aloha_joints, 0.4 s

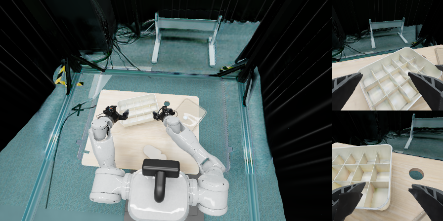R joints -65 -75 42 -89 54 35 -29, 521 53 110, 69 39 -61, 39 -91 -15, 79. L joints 92 -80 -113 -115 19 51 -53, 472 300 209, 80 -21 -56, -25 -97 1, 79. Camera -27 -16 1273, 43 2 -90, 8 -100 1
[1.605, -1.403, -1.975, -2.015, 0.328, 0.897, -0.924, 1.00, -1.134, -1.304, 0.730, -1.548, 0.939, 0.603, -0.505, 1.00]

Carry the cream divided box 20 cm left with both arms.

[1.556, -1.324, -1.869, -1.940, 0.060, 0.871, -0.638, 1.00, -1.134, -1.304, 0.730, -1.548, 0.939, 0.603, -0.506, 1.00]
